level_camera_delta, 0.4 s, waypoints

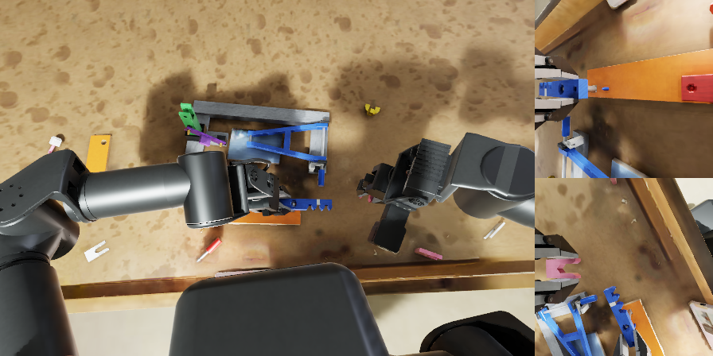R 226 674 181, -10 99 11, -91 -14 38, 27. L 40 754 179, 50 87 -1, 2 0 100, 26. Camera 848, 0 95 31, 100 0 0

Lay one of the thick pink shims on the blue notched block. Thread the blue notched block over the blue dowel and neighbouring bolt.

R500500500500500500486 L500509500500500500485
